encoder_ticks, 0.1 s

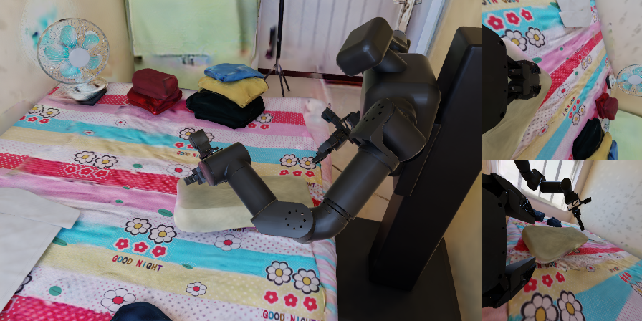R joints 60 -77 25 -134 -84 -29 15, 175 -123 112, 61 73 -32, 12 -48 -87, 82. L joints -45 43 -43 -103 66 58 12, 572 129 137, 59 -39 -71, -55 -83 -1, 0. Camera 174 968 969, 20 -75 -63, -97 -26 1
2727,1178,2328,519,1091,1714,2220,82,1533,2539,1560,881,2803,2704,2185,0

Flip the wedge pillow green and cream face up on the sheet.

2732,1193,2339,507,1000,1736,2249,82,1507,2493,1540,919,2800,2733,2198,0
